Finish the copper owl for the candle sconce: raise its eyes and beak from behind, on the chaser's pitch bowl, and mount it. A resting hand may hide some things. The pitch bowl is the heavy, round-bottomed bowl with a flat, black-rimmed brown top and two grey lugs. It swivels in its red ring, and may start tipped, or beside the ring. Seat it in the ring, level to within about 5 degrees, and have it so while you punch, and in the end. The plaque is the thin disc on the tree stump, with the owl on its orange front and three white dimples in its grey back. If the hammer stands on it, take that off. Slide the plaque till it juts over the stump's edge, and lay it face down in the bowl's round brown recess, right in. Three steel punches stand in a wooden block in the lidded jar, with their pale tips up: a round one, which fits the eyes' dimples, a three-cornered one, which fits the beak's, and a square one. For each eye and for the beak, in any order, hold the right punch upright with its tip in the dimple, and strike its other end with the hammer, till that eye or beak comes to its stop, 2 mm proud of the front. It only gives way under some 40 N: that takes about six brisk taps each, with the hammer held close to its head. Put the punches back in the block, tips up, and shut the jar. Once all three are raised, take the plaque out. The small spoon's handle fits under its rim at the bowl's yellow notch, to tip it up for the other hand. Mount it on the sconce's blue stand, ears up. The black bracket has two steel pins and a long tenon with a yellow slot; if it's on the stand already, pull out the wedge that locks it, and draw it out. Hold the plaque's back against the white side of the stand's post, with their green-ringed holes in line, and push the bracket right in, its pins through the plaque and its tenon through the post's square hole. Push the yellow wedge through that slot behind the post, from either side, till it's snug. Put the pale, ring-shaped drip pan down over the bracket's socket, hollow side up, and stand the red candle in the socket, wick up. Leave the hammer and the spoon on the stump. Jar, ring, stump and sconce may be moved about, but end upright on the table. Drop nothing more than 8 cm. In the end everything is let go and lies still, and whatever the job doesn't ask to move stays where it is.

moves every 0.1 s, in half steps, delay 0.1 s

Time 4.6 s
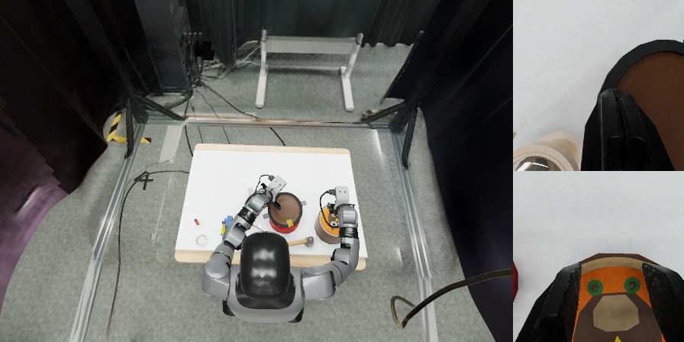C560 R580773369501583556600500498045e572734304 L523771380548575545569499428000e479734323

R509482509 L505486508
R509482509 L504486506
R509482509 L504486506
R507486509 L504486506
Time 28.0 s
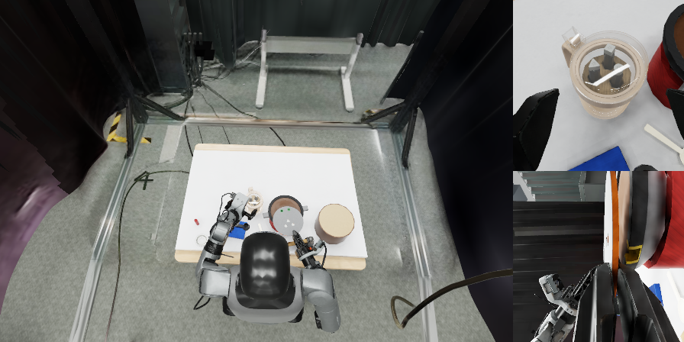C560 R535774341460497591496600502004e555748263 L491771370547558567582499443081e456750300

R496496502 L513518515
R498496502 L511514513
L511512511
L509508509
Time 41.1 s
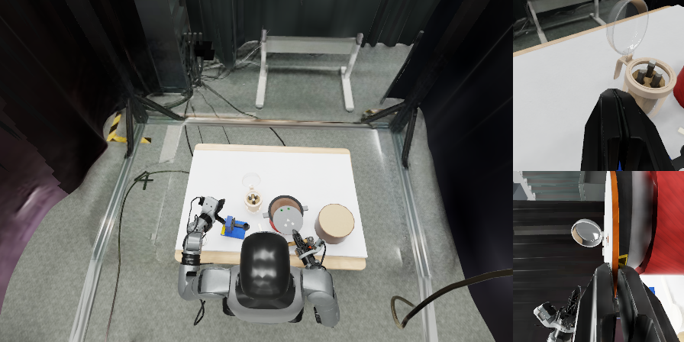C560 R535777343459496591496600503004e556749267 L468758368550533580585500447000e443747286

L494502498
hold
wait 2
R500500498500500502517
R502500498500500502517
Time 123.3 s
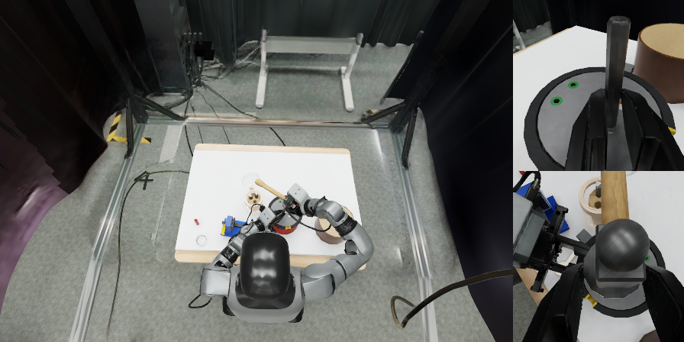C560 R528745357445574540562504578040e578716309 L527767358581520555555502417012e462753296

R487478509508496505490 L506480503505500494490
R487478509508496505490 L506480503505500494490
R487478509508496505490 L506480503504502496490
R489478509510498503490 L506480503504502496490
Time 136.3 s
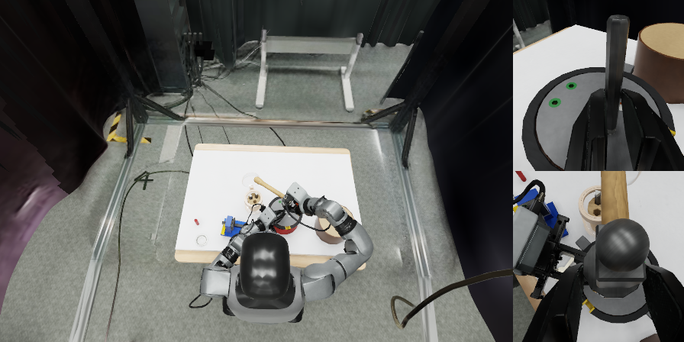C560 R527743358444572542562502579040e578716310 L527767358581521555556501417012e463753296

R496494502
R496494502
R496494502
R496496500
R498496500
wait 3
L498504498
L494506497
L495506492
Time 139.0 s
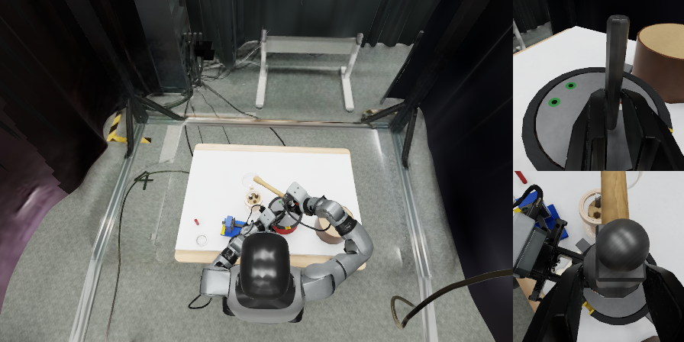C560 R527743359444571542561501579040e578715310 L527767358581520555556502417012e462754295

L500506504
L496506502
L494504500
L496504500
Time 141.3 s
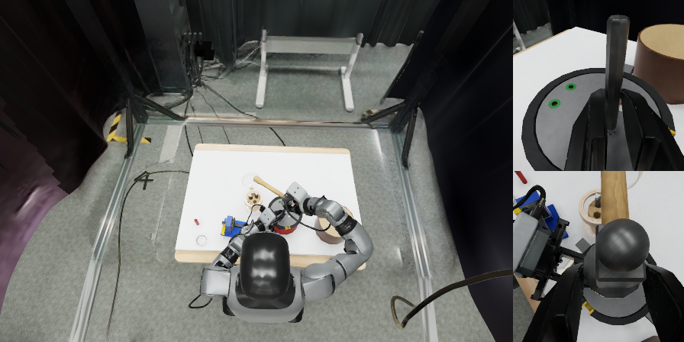C560 R527743359444571542561501579040e578715310 L527767358581520555555502417012e463754296

L500508500
L500508500
L500508502
L500508500
R493524493 L498506500
R487548483 L498506500
R487538485 L498506500
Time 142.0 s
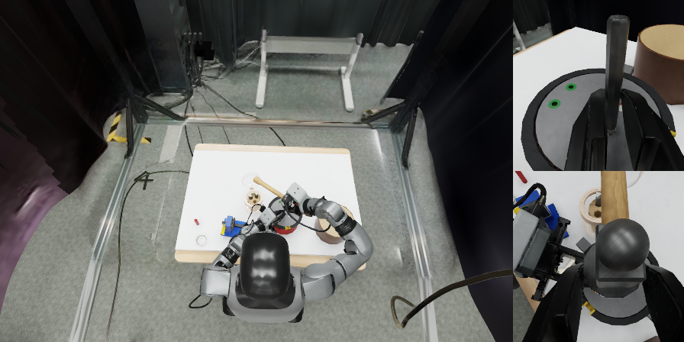C560 R526746357444571542562503579040e578717309 L528767358581520555555502417012e463754296

R492516495 L498506500
R496546504 L498508500
R496592500 L498506500
R498534500 L498506500
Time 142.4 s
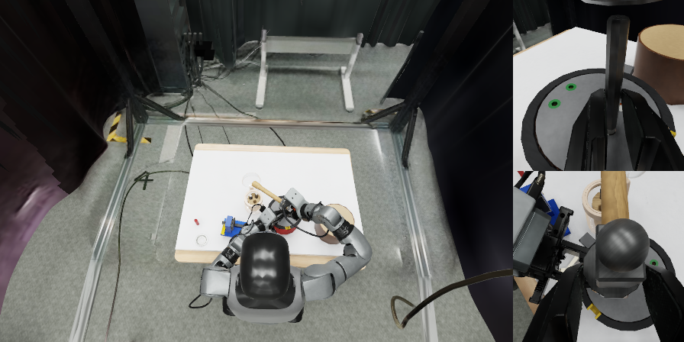C560 R524751357442569543562502579040e578720308 L528767358581520555556502417012e463754296

R503460494496498494490 L500506500
R513462483487500491490 L500506500
R499470490 L498506500
R498542494 L498506500
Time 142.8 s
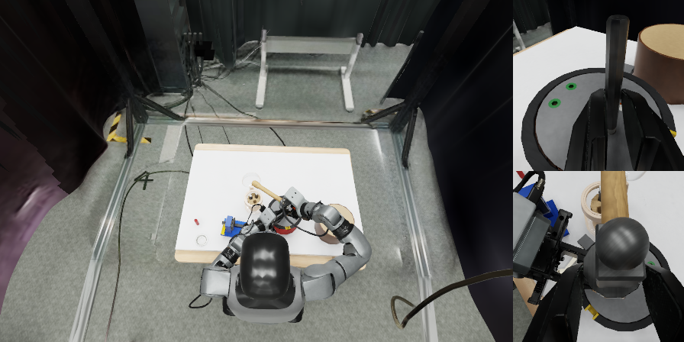C560 R525748357443570543561502579040e577721308 L528767358581520555556502417011e463754296

R500594496 L498506500
R498532500 L498506500
R506458496498498494490 L500506500
R512462481489498491490 L500506500
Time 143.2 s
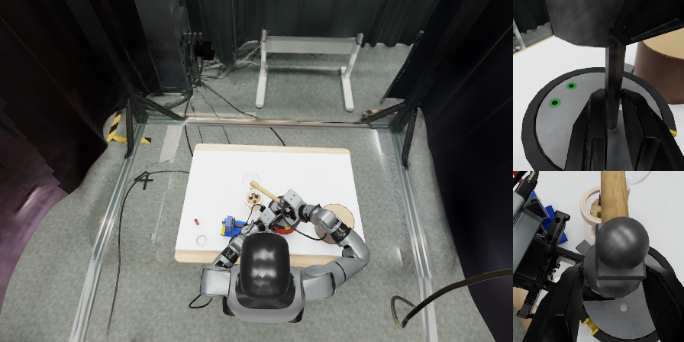C560 R524753358442569544561501579040e577723306 L527767358581520555556502417012e463754296

R497468492 L500506500
R496542494 L500504500
R500592498 L500504500
R498532500 L500504500
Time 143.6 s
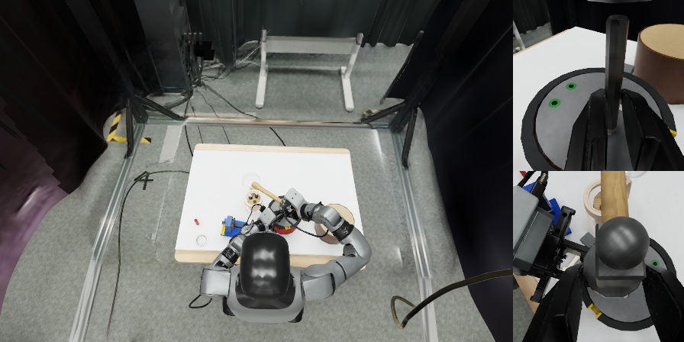C560 R524753357441568543561502579040e577721308 L527767358581520555556502417012e463753296

R504458496498500494490
R511460483489500491490e495484518 L500504498
R497466492 L500504498
R498540494
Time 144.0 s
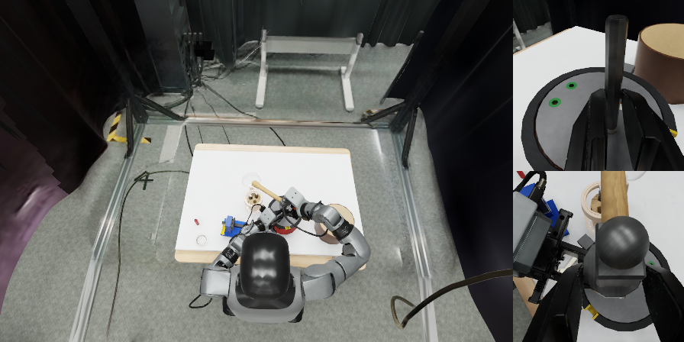C560 R525748357443570543561501579040e577721308 L527767358581520555556502417012e463753296

R502594496
R498534500
R502456496
R509458483489500493490
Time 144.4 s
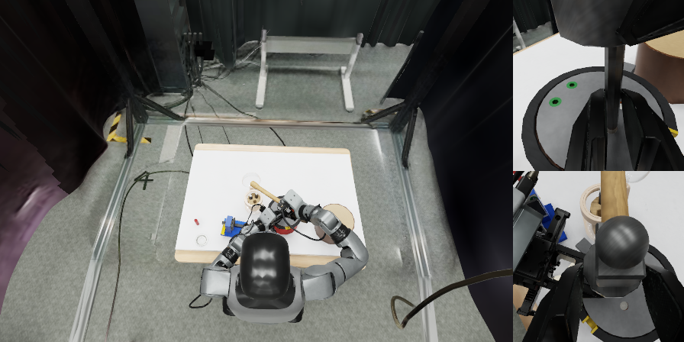C560 R525753357444571543561501579040e576724306 L527768359581520555556502417012e463754296

R497468492
R500544494
R500594496
R498534500
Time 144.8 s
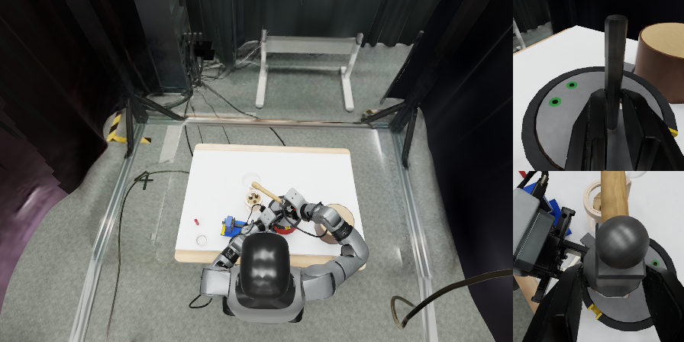C560 R525752357442570543562503579040e576723308 L527768358581520555556502417012e463754296

R502456496498498494490
R509458483489498493490
R497466492
R500544494
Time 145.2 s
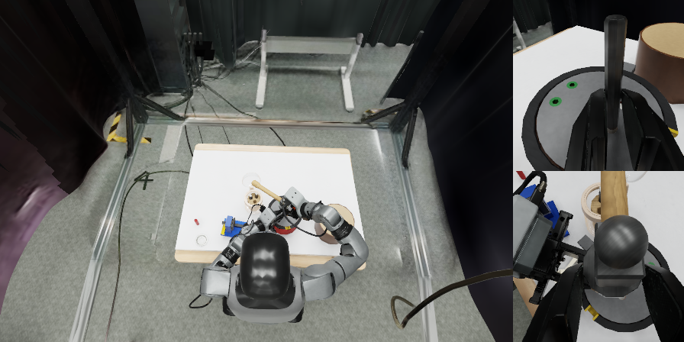C560 R525748357443570543561501579040e576723308 L527768359581520555556502417012e463754296

R500594496
R500534500
R502454496498500494490
R509458483489500491490
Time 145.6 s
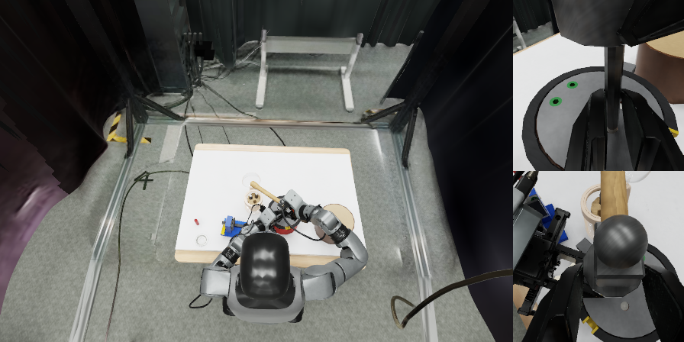C560 R524753358442569544561501579040e576725306 L527768359581520555556502417012e463754296

R495466490
R499544492
R500594496
R498534500
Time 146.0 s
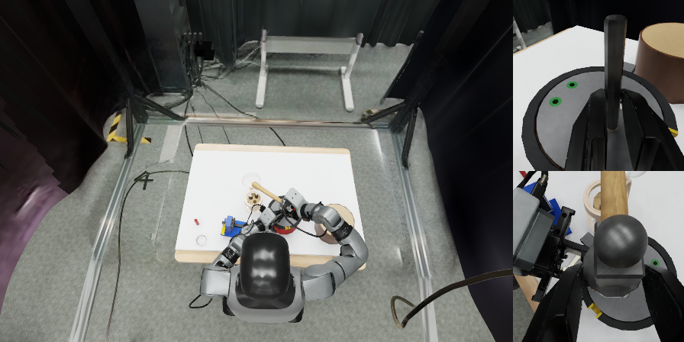C560 R525752357442570543562503579040e576723308 L527768359581520555556502417012e463754296

R500454498
R509456485489500493490
R497466492
R499544492
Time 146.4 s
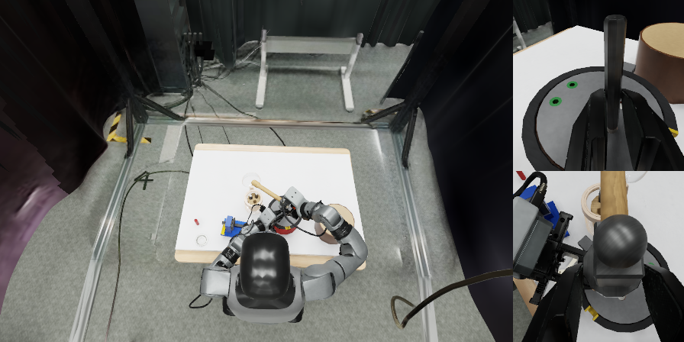C560 R525748357443570543561502579040e576724308 L527768359581520555556502417012e463754296

R500596496
R498534500
R500454496500498494490
R509456483491498491490
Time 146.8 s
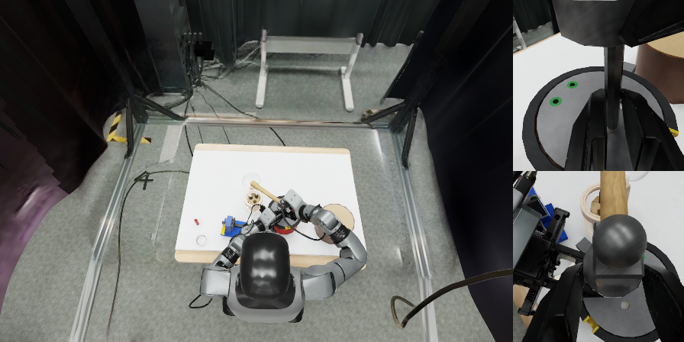C560 R524753358442569544562501579040e576726306 L527768359581520555556502417012e463754296

R495466490
R499498492
R500504496
hold
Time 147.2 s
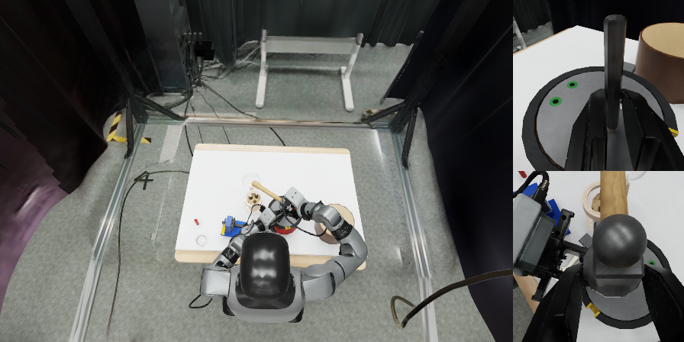C560 R525748357444571542561502579040e576723309 L527768359581520555556502417012e463754296

hold
R502472498500500500490
R504442498500500502490
R502448498
R524480498507506509490 L500474500
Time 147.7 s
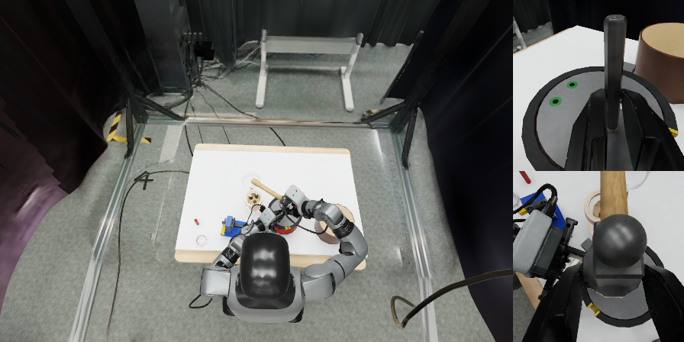C560 R525742357443570543561501579040e576721309 L527768359581520555556502417012e463754296

R546506496513512515490e544500428 L500448498
R564514499524514520490e551510393 L502450498
R561508507534512525490 L504454502505500494490
R537498511532506521490 L505464510509498491490
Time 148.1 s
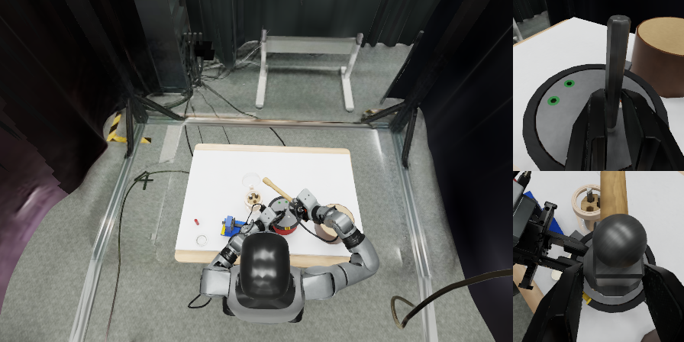C560 R536747354440561552568506573040e582722296 L527766357580526553555501417012e462753296

R545496516536510519490 L505468510509498491490
R553504512534510523490 L505468510509498491490
R553514506524512518490 L505468510509500491490
R555508510525512514490 L504462520495500488490
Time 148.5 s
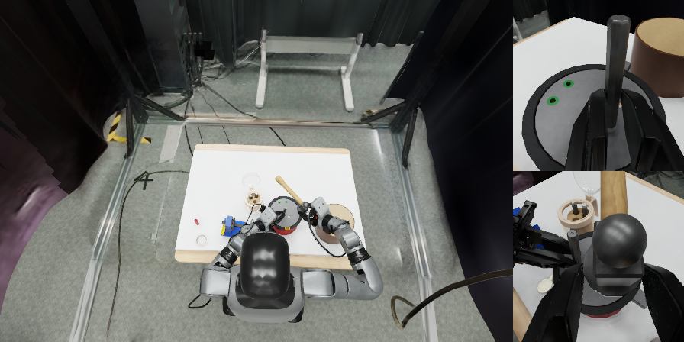C560 R543750355438546563573504569040e583726284 L527766357580527553555500417012e462753296

R559512507523512514490 L502458528481500486490
R554520504515512511490 L500462528481498486490
R558524501508512505490 L502462526479498484490
R558526499502512502490 L502460528475498484490
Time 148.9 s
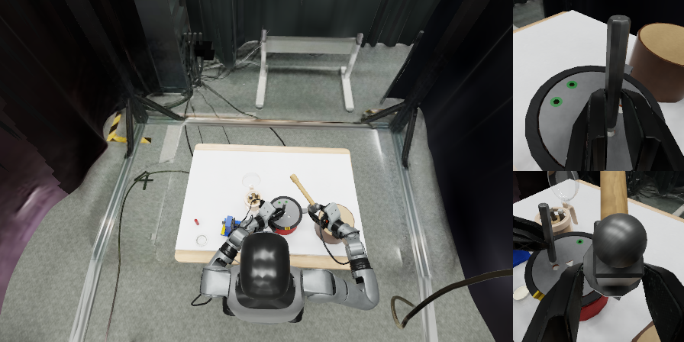C560 R554753357440533573578502563040e581731278 L526764359581531550556486418012e463752300

R556528497498512502490 L502462528479498486490
R560532495492512497490 L502464528477498486490
R564534495485514491490 L502464528475498484490
R560534495483514489490 L504462528479500484490
